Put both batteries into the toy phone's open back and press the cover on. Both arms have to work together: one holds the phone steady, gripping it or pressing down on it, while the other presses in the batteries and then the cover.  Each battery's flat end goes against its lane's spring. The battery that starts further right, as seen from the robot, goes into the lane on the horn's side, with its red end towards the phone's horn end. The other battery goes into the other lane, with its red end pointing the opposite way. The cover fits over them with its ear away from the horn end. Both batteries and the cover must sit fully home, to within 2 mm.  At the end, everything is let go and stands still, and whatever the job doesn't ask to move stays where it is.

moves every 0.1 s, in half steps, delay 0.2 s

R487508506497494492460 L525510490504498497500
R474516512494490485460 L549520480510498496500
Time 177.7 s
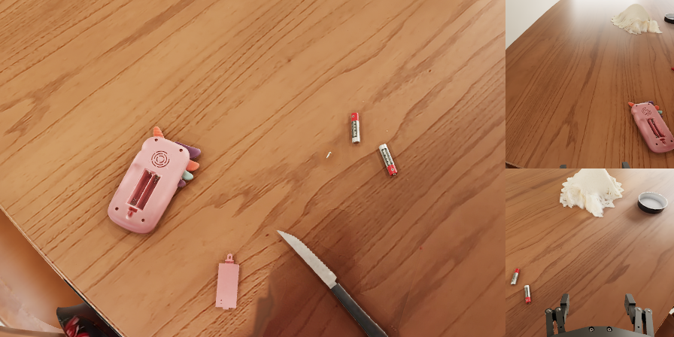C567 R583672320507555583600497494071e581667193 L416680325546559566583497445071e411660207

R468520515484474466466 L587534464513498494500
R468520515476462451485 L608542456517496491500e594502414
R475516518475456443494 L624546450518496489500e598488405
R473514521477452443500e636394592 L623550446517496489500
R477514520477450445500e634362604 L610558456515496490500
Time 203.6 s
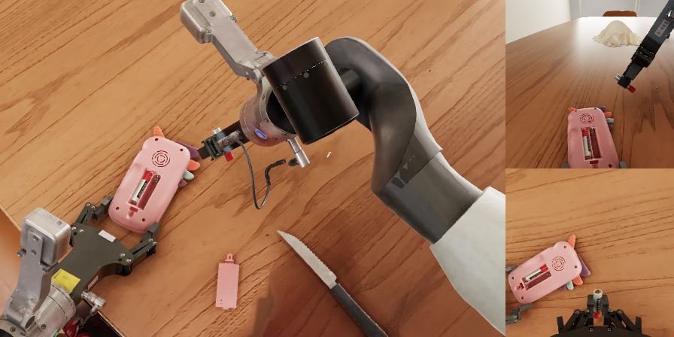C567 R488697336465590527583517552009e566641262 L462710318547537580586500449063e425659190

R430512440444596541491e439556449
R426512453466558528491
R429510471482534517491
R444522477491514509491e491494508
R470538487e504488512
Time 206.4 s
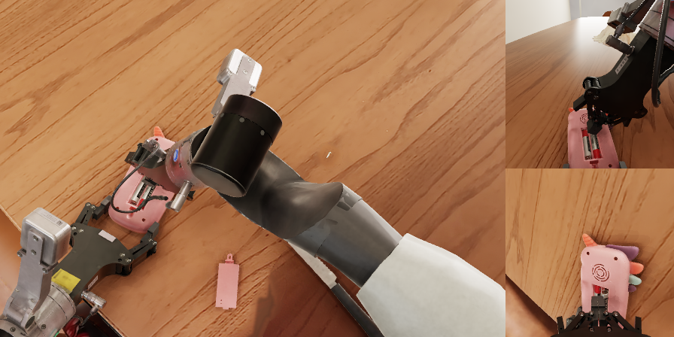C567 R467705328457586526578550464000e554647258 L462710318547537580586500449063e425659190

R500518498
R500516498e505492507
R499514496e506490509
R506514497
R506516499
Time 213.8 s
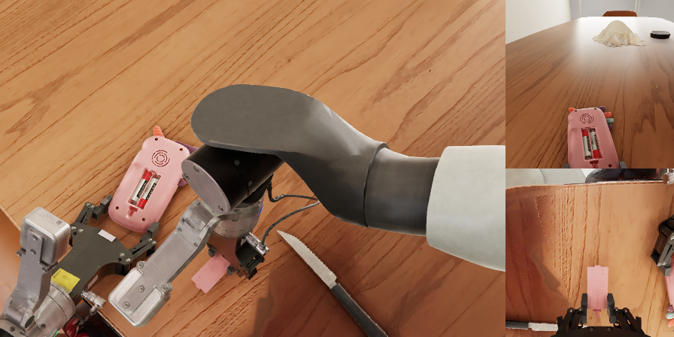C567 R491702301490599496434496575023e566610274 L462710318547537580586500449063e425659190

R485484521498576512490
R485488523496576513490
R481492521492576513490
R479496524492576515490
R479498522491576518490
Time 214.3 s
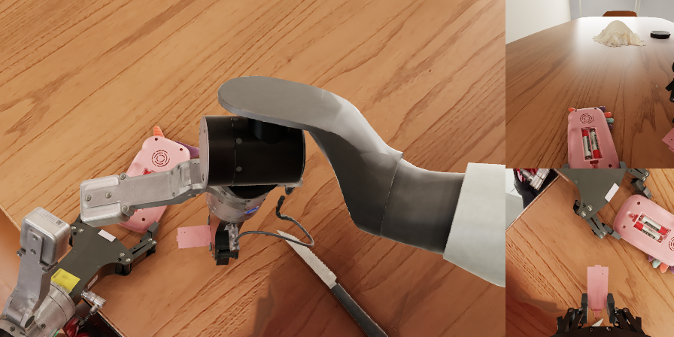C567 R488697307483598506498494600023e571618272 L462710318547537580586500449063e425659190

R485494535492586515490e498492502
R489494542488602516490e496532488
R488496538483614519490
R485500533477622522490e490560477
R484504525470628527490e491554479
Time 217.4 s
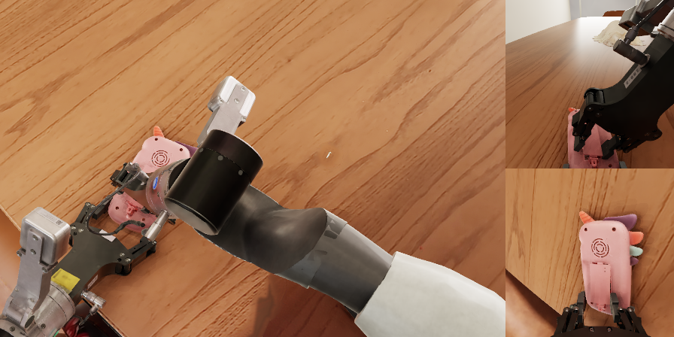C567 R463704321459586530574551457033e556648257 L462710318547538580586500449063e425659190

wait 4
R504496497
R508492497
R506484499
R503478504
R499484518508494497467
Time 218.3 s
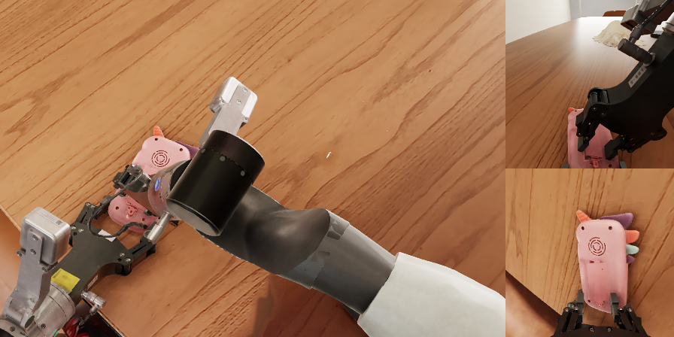C567 R464704320459587529575550457033e557648257 L462710318547538580586500449063e425659190

R497496531517490493467
R494506535514492496479
R493512532e484482515
R495506521
R498498511
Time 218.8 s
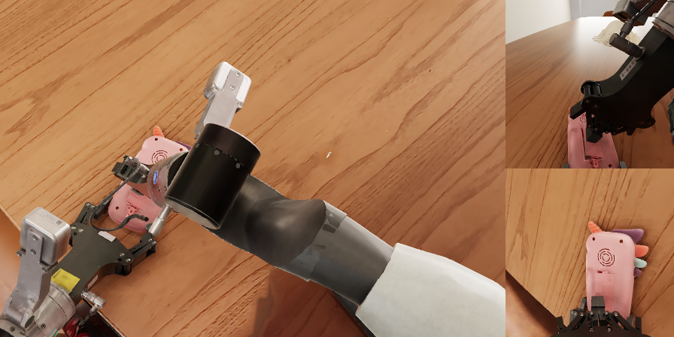C567 R464703325460586532579550464000e556646259 L462710318547538580586500449063e425659190

R494496503
R496496503
R496496503
R496496503
R496496501
R498496500
hold
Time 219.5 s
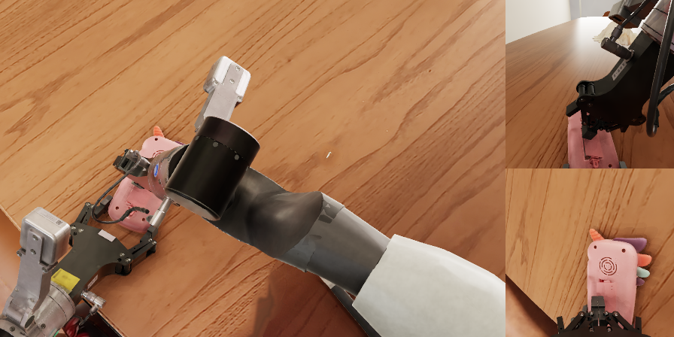C567 R464704327460586533579550464000e555644260 L462710318547538580586500449063e425659190

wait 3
R498504502
R496510503
R500514500
R503518495
R507518495
R511520494
R512518496
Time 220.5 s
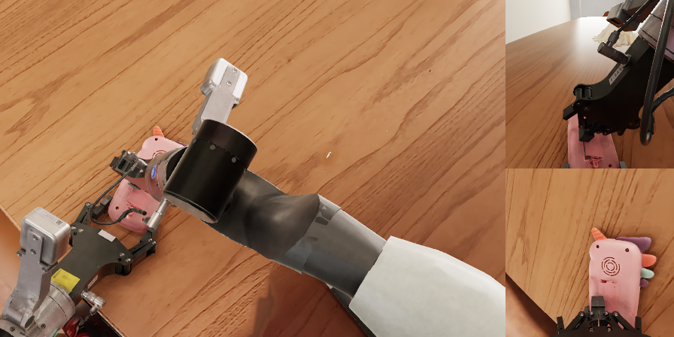C567 R463705327460585533578551464000e555645260 L462710318547538580586500449063e425659190

R511518494
R510516496
R508512497
R508508499
R508508499
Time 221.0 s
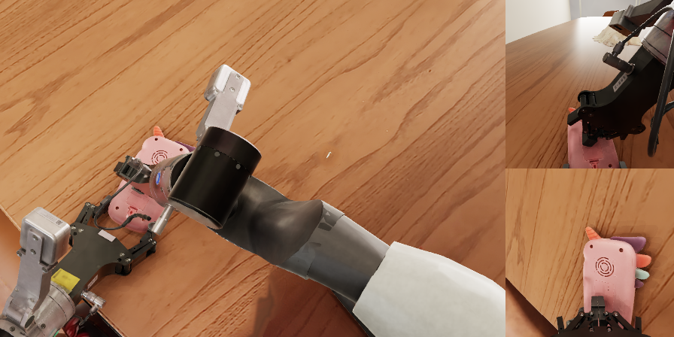C567 R463707326459585533578551465000e555646259 L462710318547538580586500449063e425659190

R506508499
R506508499
R506508499
R506508499
R506492499498502498540
R506478499498502498540
R507464493500502498538 L500500500500500500514
R510458486500502498519 L500500500500500500507
R503454483500500500506 L500500500500500500506
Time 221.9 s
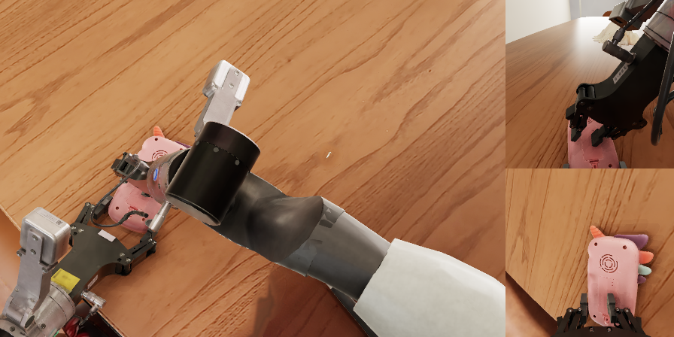C567 R464704326460586533578551464032e556645259 L462710318547538580586500449064e425659190

R497454482
R498474490 L494494487
R496486499 L485488472
R496494503 L482480460
R496494503 L479472457
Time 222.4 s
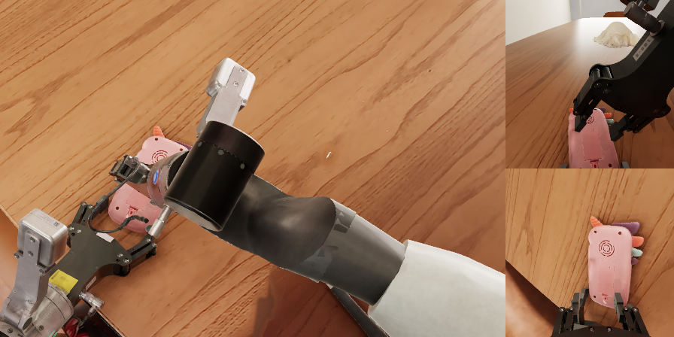C567 R465697322461586533579549463044e559645260 L461709317547537580586500449070e424658188

R496492503e505490507 L484470464
R496492503e506488509 L487472472
R501496504 L495484483
L499498492
L499504496
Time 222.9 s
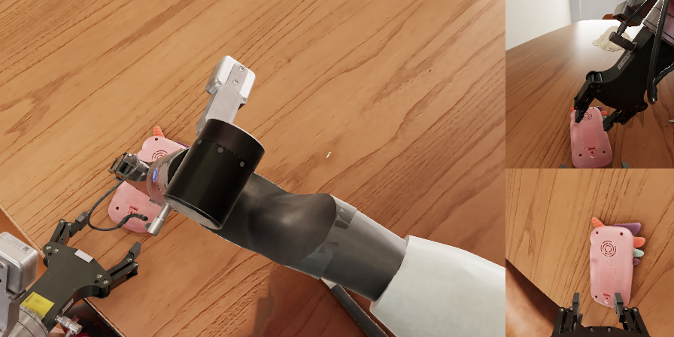C567 R465697322461586533579550463044e559644261 L457702309547537580586500449070e423652181

L500504498
L500504498
L500504498
hold
hold
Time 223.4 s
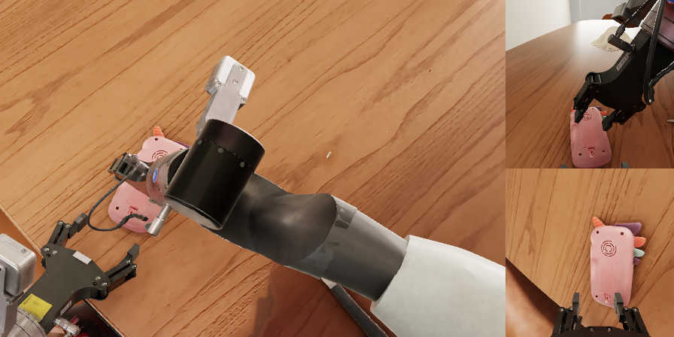C567 R465696322461586533579550463044e560643261 L457702309547537580586500449070e422651180

hold
hold
hold
hold
hold
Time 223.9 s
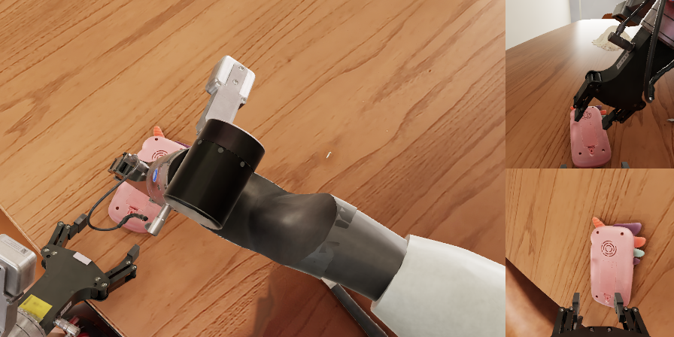C567 R465696322461586533579550463044e560643261 L457702308547537580586500449070e422651180

hold
hold
hold
hold
hold
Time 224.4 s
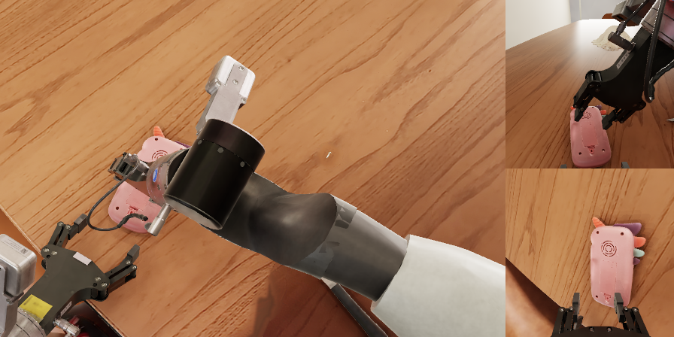C567 R465696322461586533579550463044e560643261 L457702308547537580586500449070e422651180

done
